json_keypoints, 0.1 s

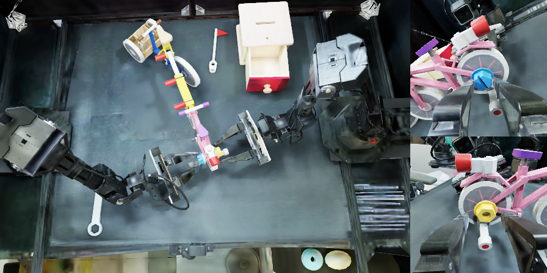R -65 -74 72, -36 93 0, 93 36 8, 44. L -89 -4 73, 35 -94 -2, -82 -30 -48, 23. Camera -290 -27 914, 30 0 -95, -3 -100 -1
{"right": {"points": [-21.8, -185.8, 71.1, -94.9, -85.4, 68.9, -35.0, -62.3, 74.3]}, "left": {"points": [-131.3, 107.9, 74.9, -106.8, -11.0, 62.6, -71.0, 2.2, 83.4]}}

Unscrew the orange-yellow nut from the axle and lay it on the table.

{"right": {"points": [-19.7, -185.8, 72.4, -89.9, -84.1, 84.5, -34.0, -63.0, 60.1]}, "left": {"points": [-131.3, 107.9, 74.9, -97.1, -7.4, 68.2, -80.6, -1.3, 77.8]}}
